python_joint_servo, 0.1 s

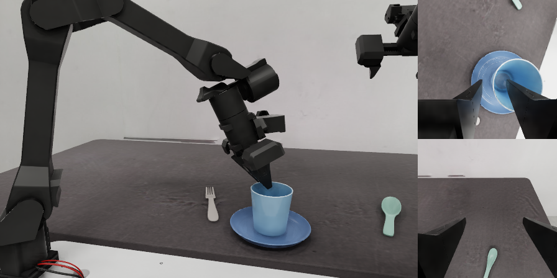R joints -1 71 79 -46 0 0, 358 -310 295, 78 0 -63, 0 -100 0, 86. L joints -55 100 74 -39 9 8, 210 -46 91, 10 -42 -90, -92 -39 9, 35. Camera -333 -52 289, 96 20 -21, 20 -98 0
right.servo_j([-0.014, 1.242, 1.371, -0.804, -0.009, -0.006])
right.gripper.move(0.086)
left.servo_j([-0.964, 1.753, 1.288, -0.684, 0.164, 0.145])
left.gripper.move(0.035)

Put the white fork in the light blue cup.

left.servo_j([-0.964, 1.731, 1.318, -0.735, 0.164, 0.145])
left.gripper.move(0.037)
